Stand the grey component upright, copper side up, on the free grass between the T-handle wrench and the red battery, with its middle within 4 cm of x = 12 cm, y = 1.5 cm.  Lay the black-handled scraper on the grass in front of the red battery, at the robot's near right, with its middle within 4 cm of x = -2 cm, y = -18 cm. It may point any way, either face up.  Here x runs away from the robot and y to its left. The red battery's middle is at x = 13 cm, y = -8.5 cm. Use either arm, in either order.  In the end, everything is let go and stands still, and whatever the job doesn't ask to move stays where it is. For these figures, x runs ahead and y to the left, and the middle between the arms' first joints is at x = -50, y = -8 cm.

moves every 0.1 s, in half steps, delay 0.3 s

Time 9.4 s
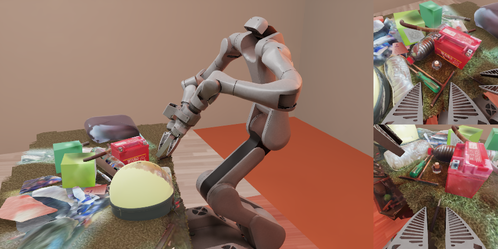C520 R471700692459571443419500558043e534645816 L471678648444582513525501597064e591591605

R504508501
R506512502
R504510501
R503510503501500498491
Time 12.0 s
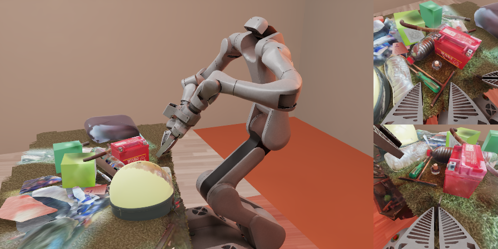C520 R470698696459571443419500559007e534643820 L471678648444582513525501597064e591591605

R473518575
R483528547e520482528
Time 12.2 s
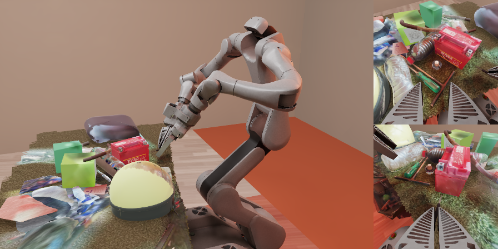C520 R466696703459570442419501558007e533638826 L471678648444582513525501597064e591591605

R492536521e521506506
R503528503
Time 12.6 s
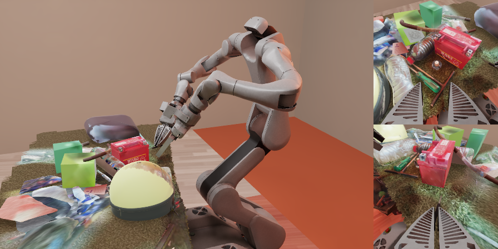C520 R461700714459571443419500558007e535631835 L471678648444582513525501597064e591591605

R502502501
hold
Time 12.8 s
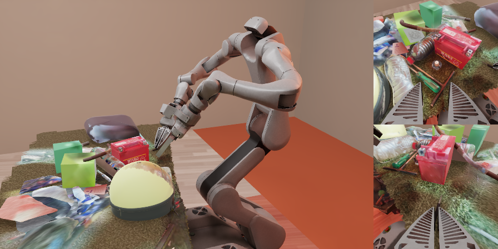C520 R461702715459571443419500558007e536632835 L471678648444582513525501597064e591591605

hold
hold
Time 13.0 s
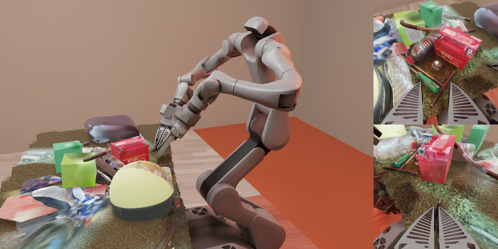C520 R462702715459571443419500558007e537632835 L471678648444582513525501597064e591591605

hold
R501500498500500500529
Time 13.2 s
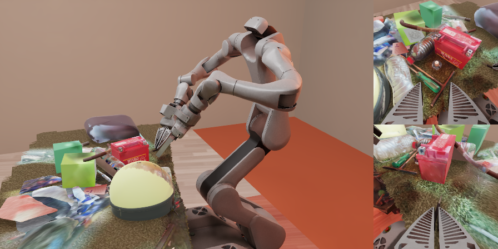C520 R462703715459571443419500558007e537632835 L471678648444582513525501597064e591591605

R501500498500500500529
R500500500500500500517
hold
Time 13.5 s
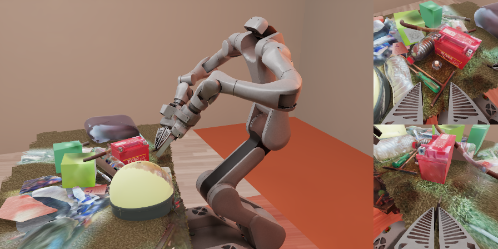C520 R462703715459571443419500558013e537632835 L471678648444582513525501597064e591591605

hold
hold
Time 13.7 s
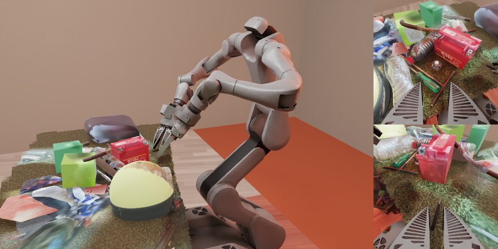C520 R462703715459571443419500558033e537632835 L471678648444582513525501597064e591591605

hold
R500486500
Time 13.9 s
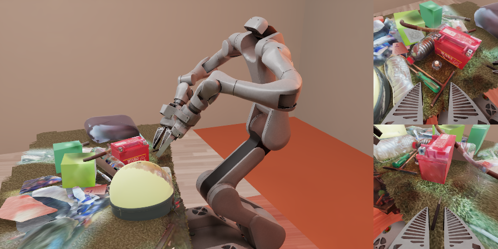C520 R462703715459571443419500558035e537632835 L471678648444582513525501597064e591591605

R502472501
R507452515
R518440528
R531452539
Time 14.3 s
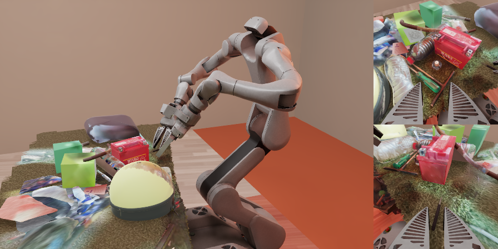C520 R462701714459571443419501558035e536631835 L471678648444582513525501597064e591591605

R536460543
R532478535e535478527
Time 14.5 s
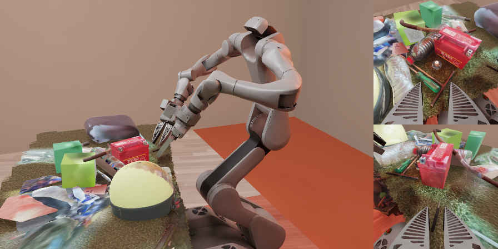C520 R462694716459570442419500559035e536628838 L471678648444582513525501597064e591591605

R531496526e542514509
R527510514
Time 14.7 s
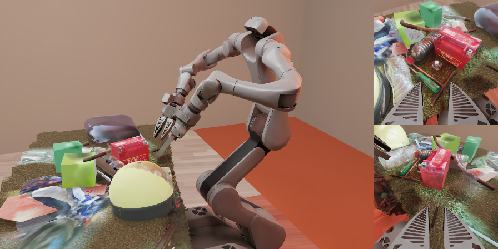C520 R464687719458570442419500559035e536623842 L471678648444582513525501597064e591591605

R515510505
R503504503
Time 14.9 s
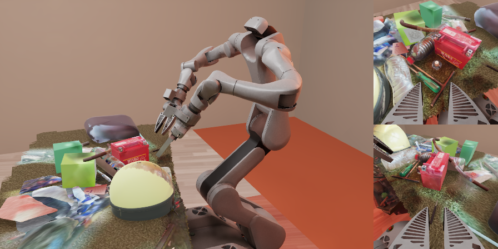C520 R465684722458570443419499559035e538620845 L471678648444582513525501597064e591591605

hold
hold
